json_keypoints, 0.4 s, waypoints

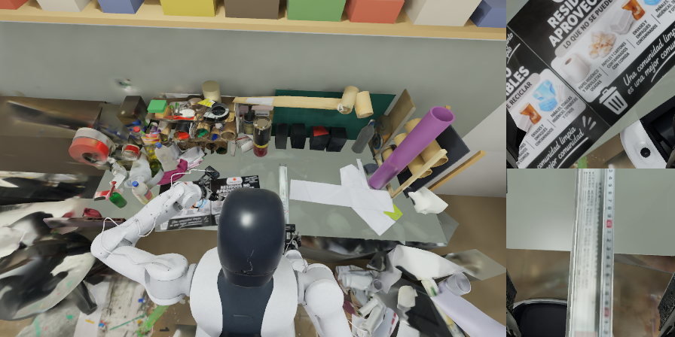R 288 -189 65, 79 5 -61, 5 -100 -1, 119. L 439 191 219, 50 -35 -79, -57 -82 0, 119. Camera -101 -22 1281, 54 2 -84, 5 -100 1
{"right": {"points": [192.5, -194.9, 137.4, 283.8, -120.0, 64.9, 291.4, -258.6, 64.1]}, "left": {"points": [378.8, 232.5, 313.9, 398.9, 133.5, 218.8, 479.0, 247.6, 219.0]}}

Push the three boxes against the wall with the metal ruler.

{"done": true}
